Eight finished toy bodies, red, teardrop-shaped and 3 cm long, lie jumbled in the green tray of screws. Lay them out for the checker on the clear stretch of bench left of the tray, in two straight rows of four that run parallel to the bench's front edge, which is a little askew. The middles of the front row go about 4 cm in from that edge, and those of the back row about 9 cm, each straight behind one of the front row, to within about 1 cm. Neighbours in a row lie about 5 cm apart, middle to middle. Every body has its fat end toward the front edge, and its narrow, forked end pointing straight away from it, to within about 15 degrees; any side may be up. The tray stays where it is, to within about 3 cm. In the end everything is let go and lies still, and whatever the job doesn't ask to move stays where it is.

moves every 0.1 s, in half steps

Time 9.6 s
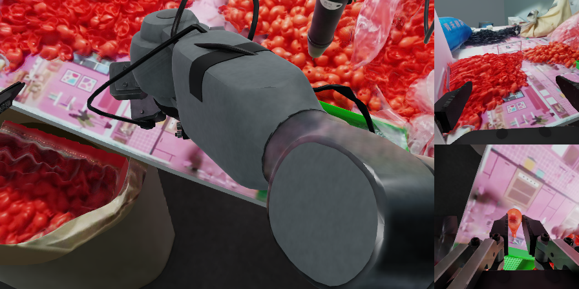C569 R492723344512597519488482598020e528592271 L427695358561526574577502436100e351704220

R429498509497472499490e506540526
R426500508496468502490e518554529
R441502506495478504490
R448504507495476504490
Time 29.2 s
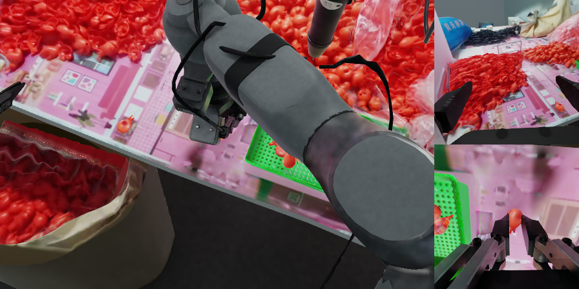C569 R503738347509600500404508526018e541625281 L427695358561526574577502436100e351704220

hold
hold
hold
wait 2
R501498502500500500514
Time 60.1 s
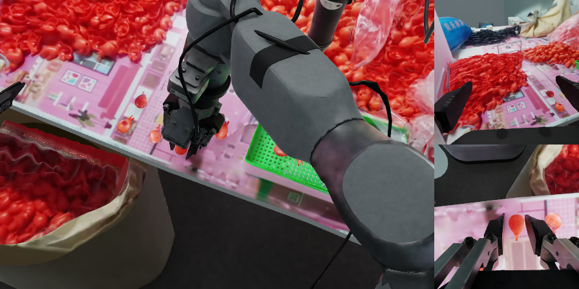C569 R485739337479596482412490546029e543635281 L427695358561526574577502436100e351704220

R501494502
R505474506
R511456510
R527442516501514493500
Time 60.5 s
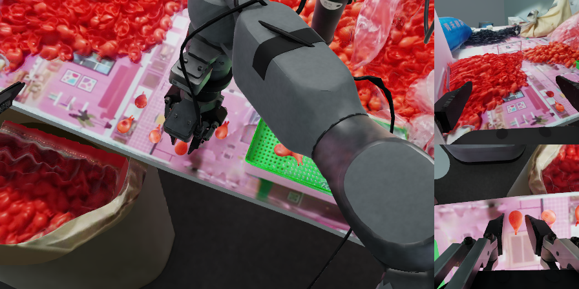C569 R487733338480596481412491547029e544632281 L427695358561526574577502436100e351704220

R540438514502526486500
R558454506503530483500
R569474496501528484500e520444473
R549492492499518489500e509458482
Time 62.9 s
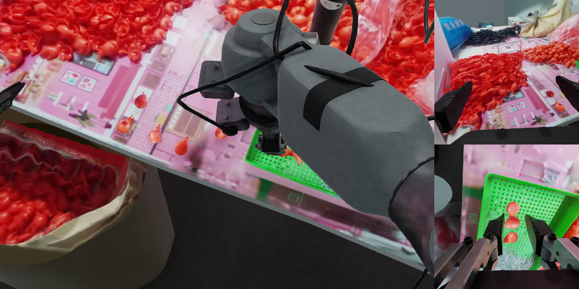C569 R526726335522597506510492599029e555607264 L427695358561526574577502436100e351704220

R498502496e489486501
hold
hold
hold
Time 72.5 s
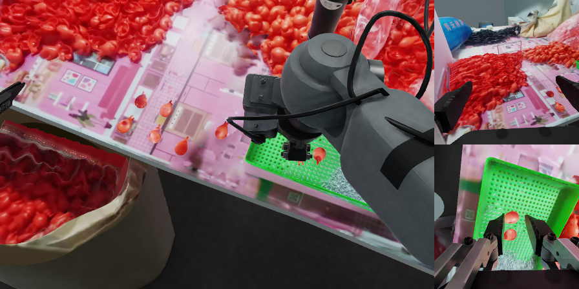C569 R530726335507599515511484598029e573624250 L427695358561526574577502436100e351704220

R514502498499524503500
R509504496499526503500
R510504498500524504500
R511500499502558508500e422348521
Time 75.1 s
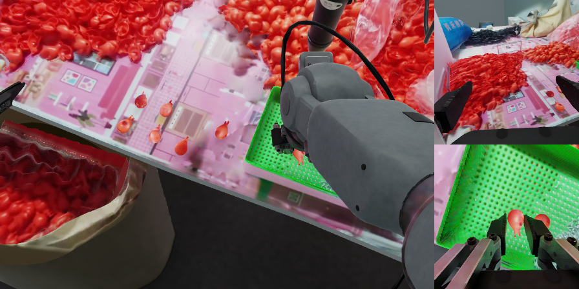C569 R531735335504599511600496505021e548594260 L427695358561526574577502436100e351704220

R501502502500500500487
R500502500500500500494e508506498
R500502500500500500494
R500502500501500502494
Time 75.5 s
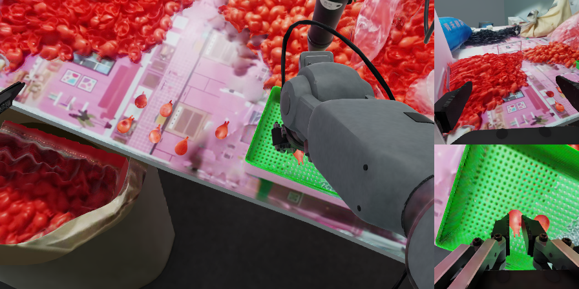C569 R531735335504599511600496505017e549594260 L427695358561526574577502436100e351704220

R498480496500500500504
R498458492
R497438495
R497434495
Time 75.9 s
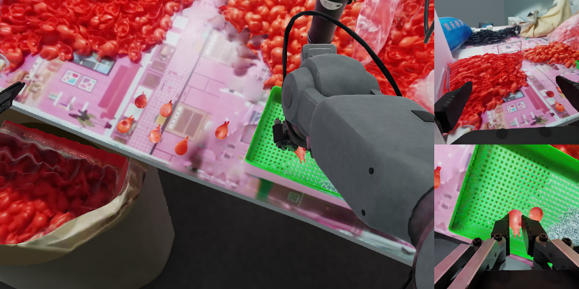C569 R530727333504599511600496505017e548590256 L427695358561526574577502436100e351704220

R498460496
R500486500
hold
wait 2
R500498500497454495500
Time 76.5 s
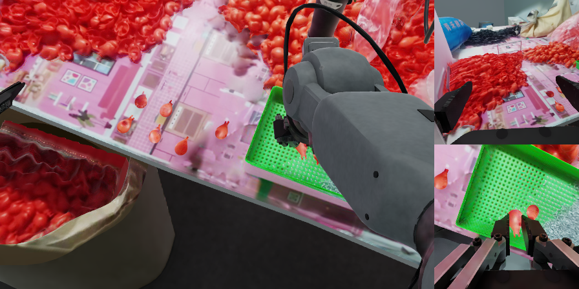C569 R530724333504599511599495511017e548588254 L427695358561526574577502436100e351704220

R498500501496406486500
R498500501495390485500
R499500498493380481500e467484513
R503500496494372478500e458478518
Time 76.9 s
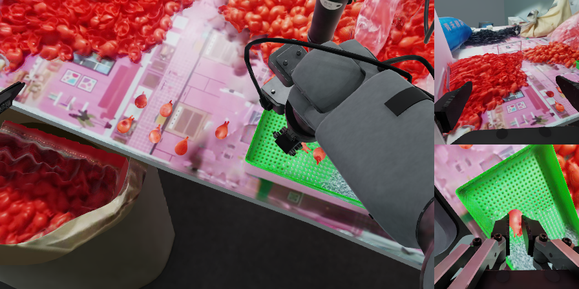C569 R531724334505599513569487572017e548588255 L427695358561526574577502436100e351704220

R509498491493370475500e467484513
R480496500491404485500
R450494515490444493500
R458494520496476497500e504522518
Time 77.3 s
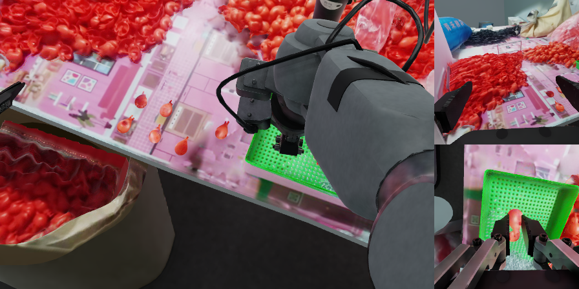C569 R527723335507599511516488598017e541587260 L427695358561526574577502436100e351704220

R456498523498482501500e518530516
R437500525497478504500
R428498530496474502500
R430498530496472500500e492534535
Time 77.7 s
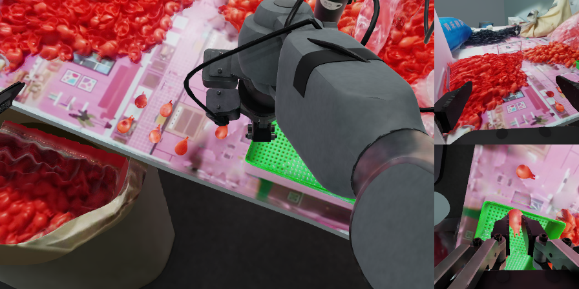C569 R515723339505599509500491600017e539592265 L427695358561526574577502436100e351704220

R433500531496470500500e501544535
R443500525497478504500
R449502524497476504500
R447504525496468502500e492540530
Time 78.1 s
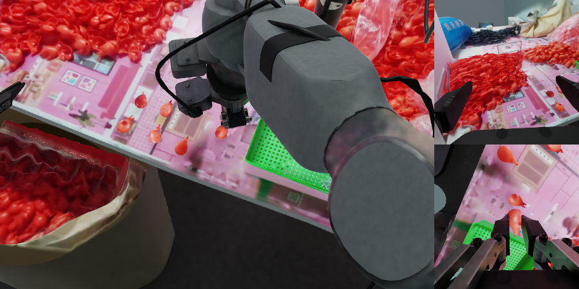C569 R505724344503600506480495598017e538598271 L427695358561526574577502436100e351704220

R446510525497464504500e498552534
R446514521496464506500
R461518516495464504500
R467520515495462504500e499554527
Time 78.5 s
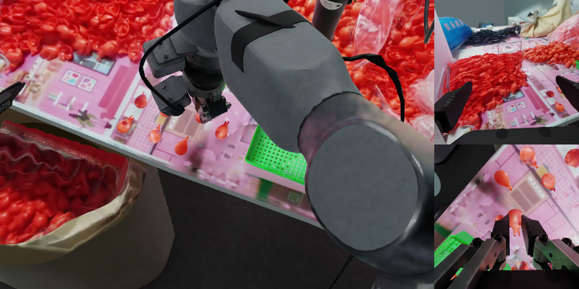C569 R495727348499600503453497588017e535607277 L427695358561526574577502436100e351704220

R480520514495464504500e513562523
R476522511495466509500
R485520509497466508500
R490520507498464505500
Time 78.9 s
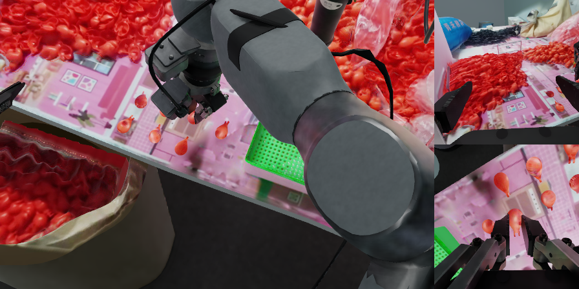C569 R492731349495600499432497573017e536616281 L427695358561526574577502436100e351704220

R494518505498464505500e508548512
R494518505498464505500e511554510
R491518504498470510500
R495516503497474508500
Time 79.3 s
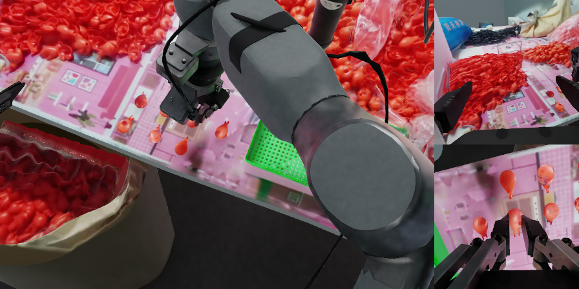C569 R491735350491599495416495553017e537625283 L427695358561526574577502436100e351704220

R497512504498478505500
R497512504501488502500e510534502
R500512504e515534499
R494514501
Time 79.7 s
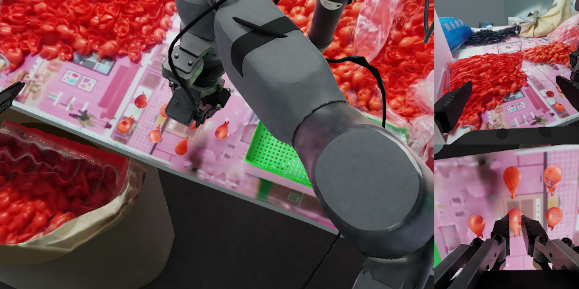C569 R490738350490599494412494547017e538630284 L427695358561526574577502436100e351704220

R498508501
hold
hold
hold
R500502500500502500514
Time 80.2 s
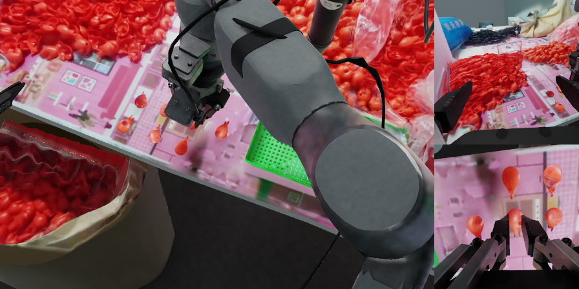C569 R490738350490599495412494547019e538630284 L427695358561526574577502436100e351704220

R500502500500502500513
R500498500500500500509
R501492502
R504472505e511500495
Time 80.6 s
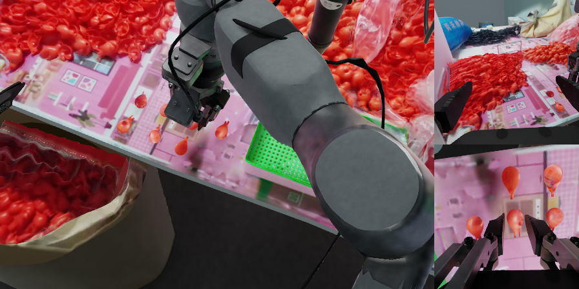C569 R491738350491599494412494547029e539630283 L427695358561526574577502436100e351704220

R507450506e512490492
R520436504513512500500
R537432498524522495500
R555452481520520495500
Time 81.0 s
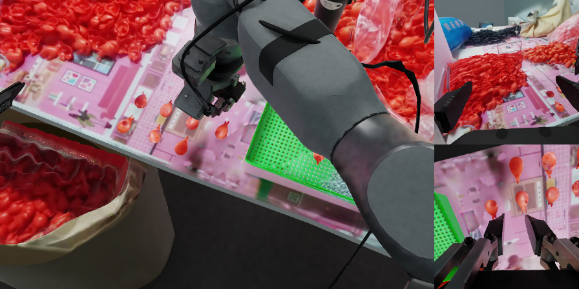C569 R498726351492600506418490556029e548624276 L427695358561526574577502436100e351704220

R554478468513514499500
R563494468508514498500
R563496468508516498500
R562496471510518498500
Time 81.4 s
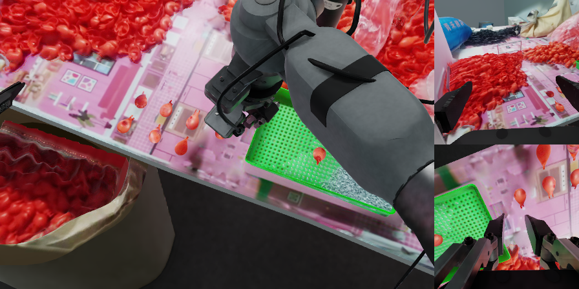C569 R511725346495599514425487565029e560620265 L427695358561526574577502436100e351704220

R550498474506514499500
R545498474507516501500
R553496477509522500500
R554498475506524499500
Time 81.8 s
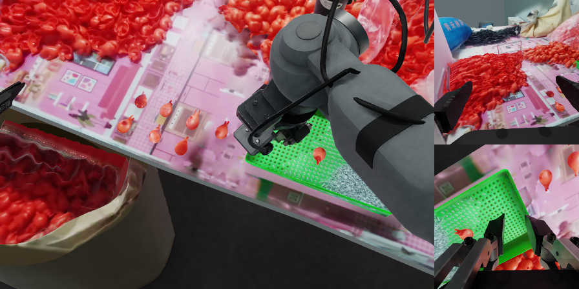C569 R522725341497598521435483574029e568619255 L427695358561526574577502436100e351704220

R544498477505522502500
R537498480504522503500
R535498486503524501500
R525498488503524501500
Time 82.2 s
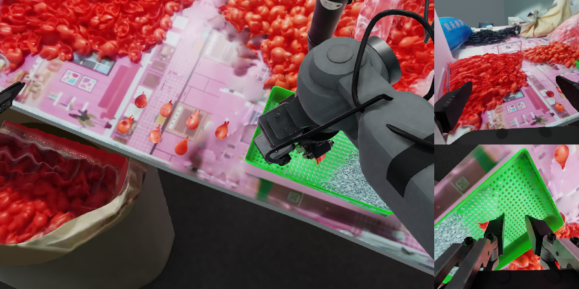C569 R531725338500597524449480584029e573619248 L427695358561526574577502436100e351704220

R524498486501524502500
R521498488501524502500
R520498491500524500500
R516500492499522498500e499490494
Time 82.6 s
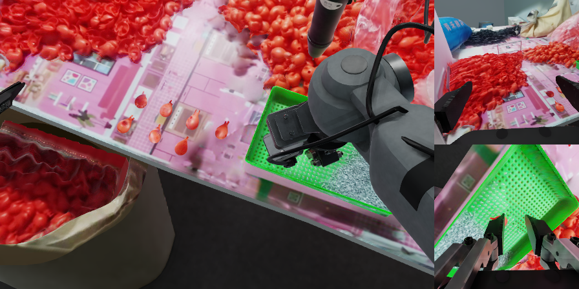C569 R536725336504597524465479591029e575619244 L427695358561526574577502436100e351704220

R516500492499524498500
R509498496499514498500
R499498498501548511500
R499498498503592521500
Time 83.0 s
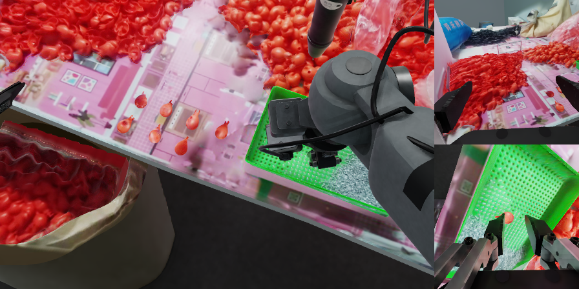C569 R538725335508597522497478598029e575618244 L427695358561526574577502436100e351704220

R496498497503604525500
R494500496504602527500
R506496499501602522500
R522494499501622522500e404348530
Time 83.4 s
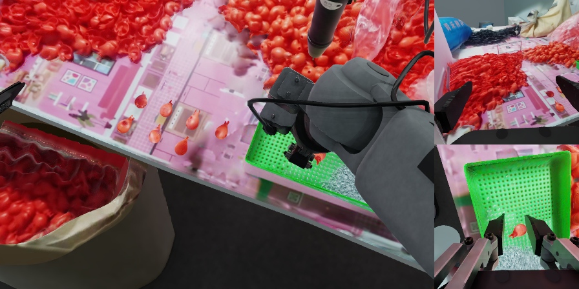C569 R531726334500598520554483582029e571609245 L427695358561526574577502436100e351704220

R536494496500646524500e411374522
R543494493499666527500e425402515
R548496489496680529500e435420513
R550498483493694532500e451442510
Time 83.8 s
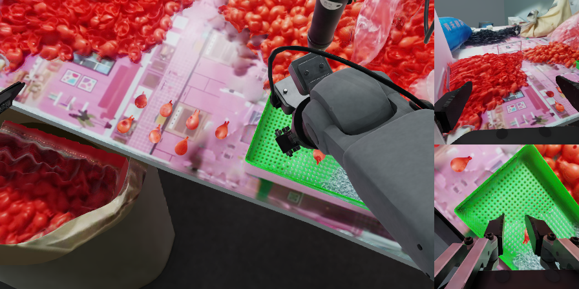C569 R529725337497597523592494540029e563598247 L427695358561526574577502436100e351704220

R557504471489666523500e465460505
R561508460486636513500e479476503
R553512453486602507500e503500496
R537512461488566499500
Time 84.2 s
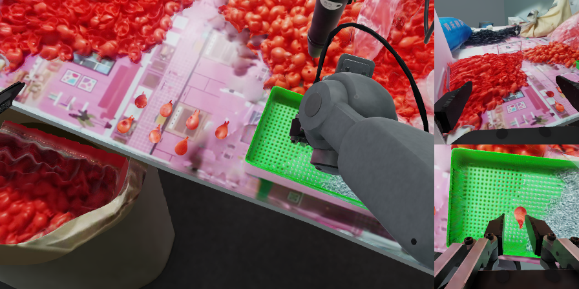C569 R537726333506598519596500472029e562597247 L427695358561526574577502436100e351704220

R511508486495526494500
R493506499499514498500
R487502501501508502500
R490500502e510520498
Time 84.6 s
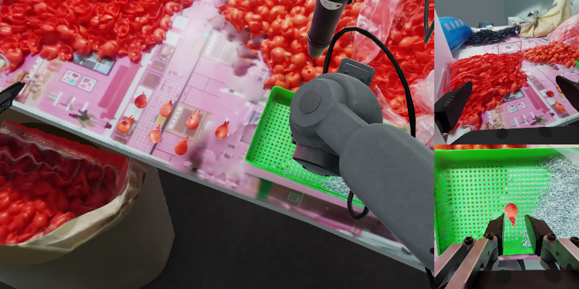C569 R539727332511598517592496462029e570609246 L427695358561526574577502436100e351704220

R492498502
R496498500
hold
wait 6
R500520504
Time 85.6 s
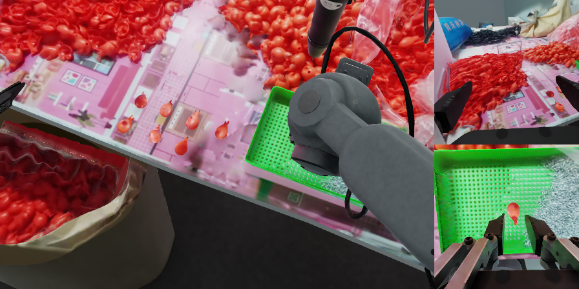C569 R538727333510598517593497462029e571610246 L427695358561526574577502436100e351704220

R502540510
R506544508
R507536506e514546507
R504522505e518548500
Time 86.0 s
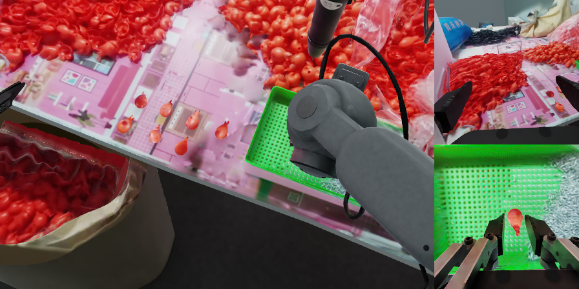C569 R539734334510598517593497462029e572615248 L427695358561526574577502436100e351704220

R499516503
R499508503500500500482
R503504501500500500482
R503502501500500500488
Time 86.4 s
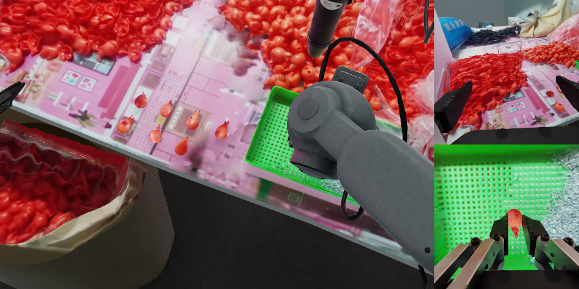C569 R538736334510598517593497462020e573618248 L427695358561526574577502436100e351704220

R503502501500500500492
R503502501500500500492
R503500501500500500492
R498480496
R496458491
R491438491e512494474
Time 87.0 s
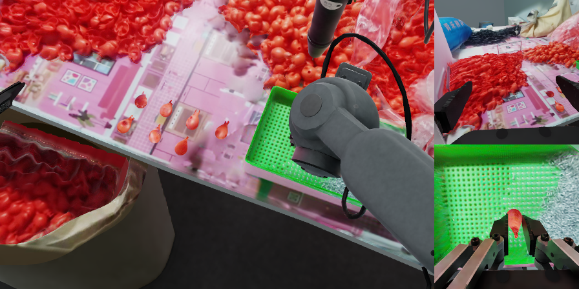C569 R539730333510598516592497462020e573617246 L427695358561526574577502436100e351704220

R490434489e513496472
R489460494
R494486501
hold
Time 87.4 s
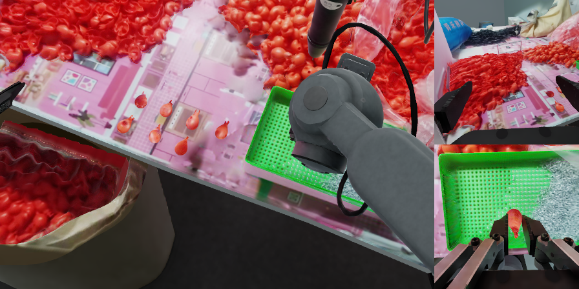C569 R537724332510598517593497462020e574614243 L427695358561526574577502436100e351704220

hold
R499500498495454489490
R499500498488408479490
R500500496485396478490
R520494491484390470490e354326546
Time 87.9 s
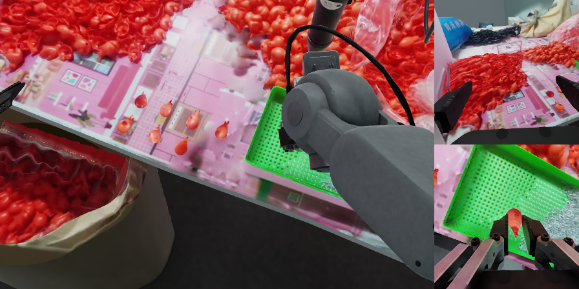C569 R534724334509598519598488515020e565601247 L427695358561526574577502436100e351704220

R534494484481376465490e383380533
R531496477478366462490e406418526
R526498475475360461490e417440526
R523500474473356462490e431456523
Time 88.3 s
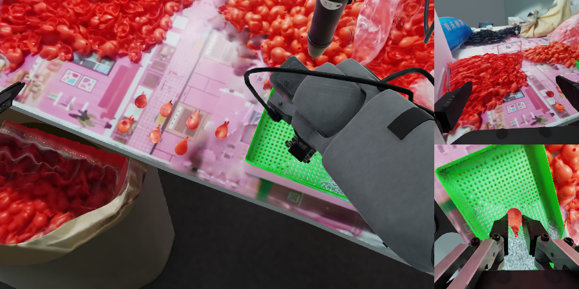C569 R537724335512597521560476576020e551588252 L427695358561526574577502436100e351704220

R521500475472356460490e449472519
R523500478475360461490e466484516
R486498484478402477490
R449496491481450493490
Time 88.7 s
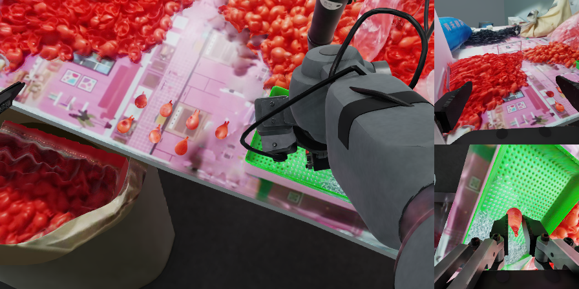C569 R537723332515597517486485598020e544585255 L427695358561526574577502436100e351704220

R447494505489478501490e507518514
R445498506493484503490e519528513
R431502504492482506490
R422500503489480505490
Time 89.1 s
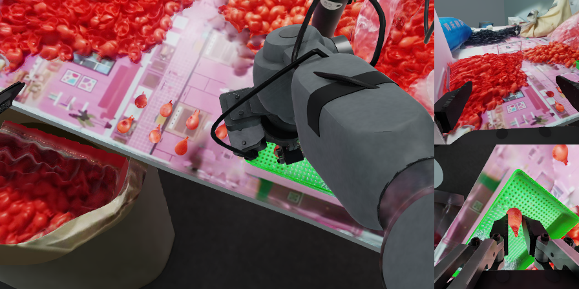C569 R524723332511599512472492596020e543588259 L427695358561526574577502436100e351704220

R425500504488478503490e499530531
R426502506487474506490e508542532
R443502505492482506490
R452504507492482506490
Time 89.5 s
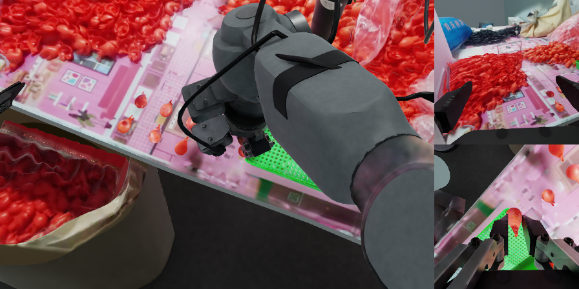C569 R511724332506600505458498591020e542594265 L427695358561526574577502436100e351704220

R446510503486474509490e504544531
R449516504486470509490e512560534
R452520505488472512490
R465522505488472512490
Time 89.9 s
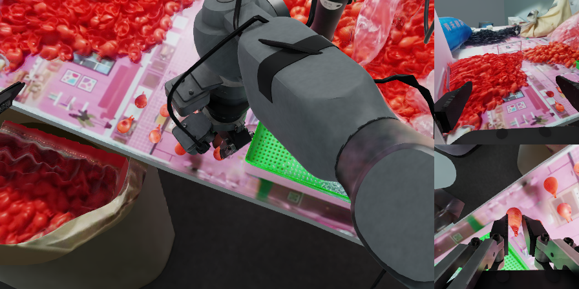C569 R502727332499600495440503580020e543604272 L427695358561526574577502436100e351704220

R475524503487472510490
R484524503488472512490e512566525
R486522504488472512490e515570522
R486522504490474516490
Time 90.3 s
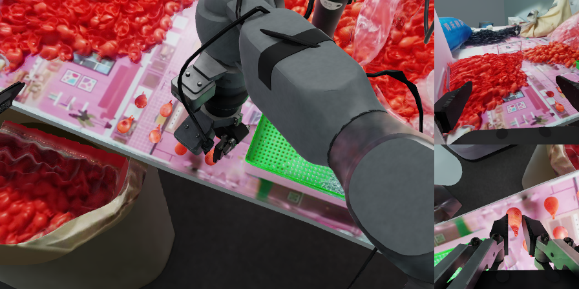C569 R498732332493599485424504564020e543615277 L427695358561526574577502436100e351704220

R490522507490474516490
R497512504493486510490
R495512504495488509490
R496510502495482509490e504542509
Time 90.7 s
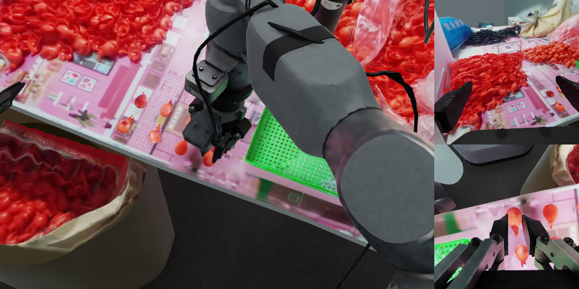C569 R497735333488597479415501553020e543622279 L427695358561526574577502436100e351704220

R496516502493484510490e504548509
R493514503497492508490
R500514504
R498514501
